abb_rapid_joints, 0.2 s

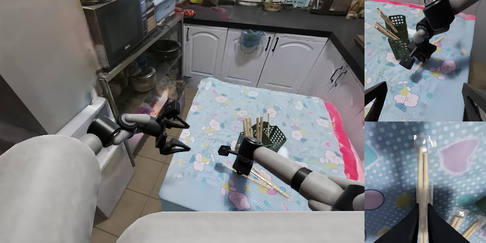R joints -11 28 -38 -89 -33 61 -56, 454 -195 22, -1 -1 -100, 85 -53 0, 10. L joints 2 52 -13 -129 18 16 -64, 433 43 283, 1 -89 -45, -100 0 -1, 89. Torso joints 623. Base. Camera 64 58 730, 70 0 -71, 0 -100 0
T_ROB_R: MoveAbsJ [-11.4,28.3,-38.0,-89.3,-33.0,60.6,-55.8], vmax, fine, tool0;
T_ROB_R: g_MoveTo 9.5;
T_ROB_L: MoveAbsJ [2.2,51.9,-12.6,-128.6,17.7,15.5,-64.1], vmax, fine, tool0;
T_ROB_L: g_MoveTo 89.1;
Set_torso [623.2];
Set_base [0.0,0.0,0.0];

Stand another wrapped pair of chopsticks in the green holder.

T_ROB_R: MoveAbsJ [-11.4,28.8,-38.5,-90.5,-32.9,61.6,-55.9], vmax, fine, tool0;
T_ROB_R: g_MoveTo 3.4;
